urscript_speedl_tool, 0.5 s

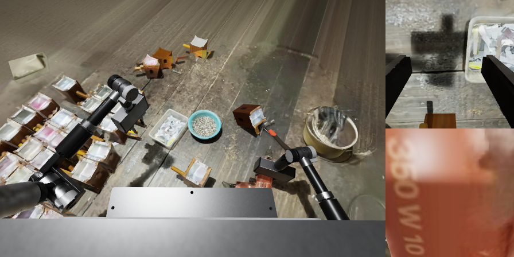R 363 930 238, 1 100 -1, 94 -1 -34, 73. L -250 741 420, 0 100 -1, 50 0 86, 48. Base. Camera 967, 0 87 49, 100 0 0

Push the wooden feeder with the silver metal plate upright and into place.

speedl(in_tool([0.006, -0.005, -0.002, 0.01, 0.01, 0.01]), a=5) # right
rq_move(0) # right
speedl(in_tool([0.000, 0.000, 0.000, 0.00, 0.00, 0.00]), a=5) # left
rq_move(107) # left
set_base([0.000, 0.000, 0.000])
